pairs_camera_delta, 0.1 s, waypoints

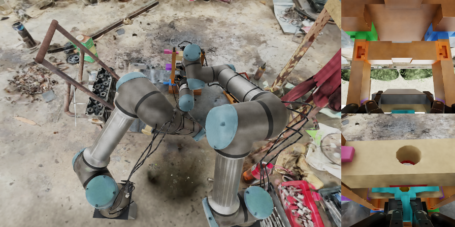R 96 -258 1140, 1 3 100, 100 9 -1, 14. L 96 -246 1182, 5 -65 75, -100 -7 1, 67. Camera 1015, 2 -54 -84

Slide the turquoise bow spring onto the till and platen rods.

R: position x=+0 y=-1 z=+0 rotation rx=+0.3 ry=+0.1 rz=-0.3 grip=+15 | L: position x=+0 y=+1 z=+1 rotation rx=+0.0 ry=+0.0 rz=-0.4 grip=-40
